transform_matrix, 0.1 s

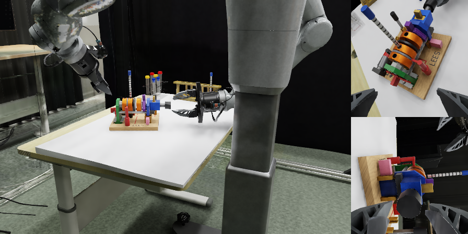R 310 -211 79, 89 45 -7, 12 -8 99, 42. L 479 -26 167, -7 -67 -73, -76 51 -40, 65. Camera -139 736 389, 41 -85 -32, -90 -43 0
right matrix: -0.437 0.124 0.891 0.310 0.890 -0.082 0.448 -0.211 0.128 0.989 -0.074 0.079; gripper: 0.042
left matrix: -0.647 -0.759 -0.071 0.479 -0.530 0.514 -0.674 -0.026 0.549 -0.398 -0.735 0.167; gripper: 0.065

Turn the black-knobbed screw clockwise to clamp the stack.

right matrix: -0.439 0.124 0.890 0.313 0.890 -0.080 0.450 -0.209 0.126 0.989 -0.075 0.079; gripper: 0.041
left matrix: -0.647 -0.759 -0.071 0.479 -0.530 0.514 -0.675 -0.026 0.549 -0.399 -0.735 0.167; gripper: 0.066
